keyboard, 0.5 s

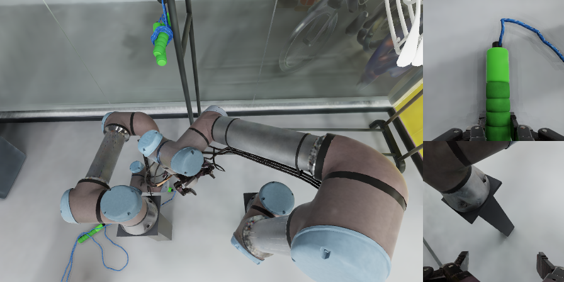R -34 809 271, 47 88 -11, -74 32 -59, 88. L -386 1482 491, 20 98 -5, -29 1 -96, 31. Camera 1506, -1 87 50, 100 1 0

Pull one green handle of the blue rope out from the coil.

R> a3 f3 s4 L> f1 s1 x31
